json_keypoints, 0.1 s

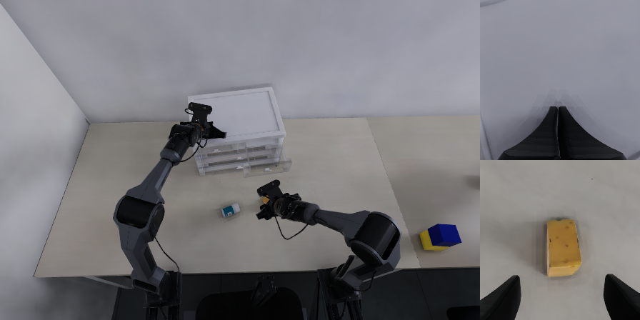R 254 -97 79, 41 8 -91, 41 -91 10, 65. L 498 132 244, 67 -23 -70, -32 -95 0, 0. Camera -113 30 1018, 52 -1 -85, -2 -100 -1
{"right": {"points": [205.8, -106.8, 188.1, 237.0, -58.1, 74.7, 271.8, -135.4, 83.1]}, "left": {"points": [417.0, 159.8, 328.6, 494.7, 122.9, 244.2, 501.0, 141.9, 244.1]}}

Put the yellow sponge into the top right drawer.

{"right": {"points": [206.0, -107.8, 183.8, 235.8, -58.2, 70.2, 271.6, -136.6, 78.3]}, "left": {"points": [417.9, 158.8, 324.2, 493.3, 123.2, 237.4, 499.7, 142.2, 237.4]}}
